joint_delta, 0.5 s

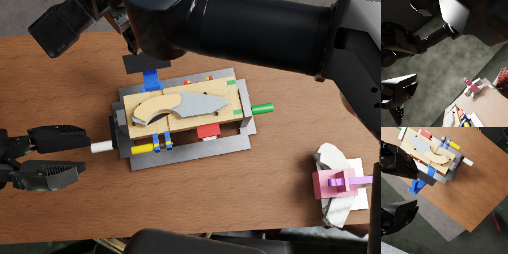R joints 67 -175 -80 -81 -25 35 73, 494 103 512, 10 12 -99, 78 61 15, 49. L joints 110 79 100 -130 -74 -26 57, 270 151 587, 0 -100 0, 71 0 -71, 50. Camera 163 0 1266, 20 -1 -98, -6 -100 0

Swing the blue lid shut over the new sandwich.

R558508468555672214511501 L500500500500500500500499
